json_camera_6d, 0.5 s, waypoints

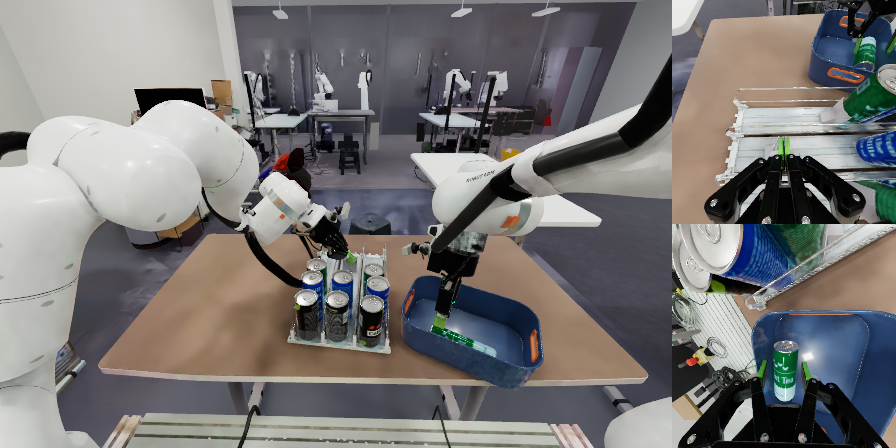R 241 212 625, -16 96 21, 53 -10 84, 58. L 47 109 858, 70 67 24, -14 46 -88, 1. Camera 569, -1 -88 -47
{"right": {"position": [0.241, 0.212, 0.625], "rotation": [-0.836, -0.244, 0.492, 0.526, -0.099, 0.845], "gripper": 0.058}, "left": {"position": [0.047, 0.109, 0.858], "rotation": [0.702, -0.578, -0.416, -0.138, 0.462, -0.876], "gripper": 0.001}}

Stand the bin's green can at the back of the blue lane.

{"right": {"position": [0.233, 0.253, 0.638], "rotation": [-0.832, -0.254, 0.493, 0.529, -0.096, 0.843], "gripper": 0.055}, "left": {"position": [0.047, 0.109, 0.858], "rotation": [0.710, -0.568, -0.416, -0.144, 0.461, -0.876], "gripper": 0.000}}
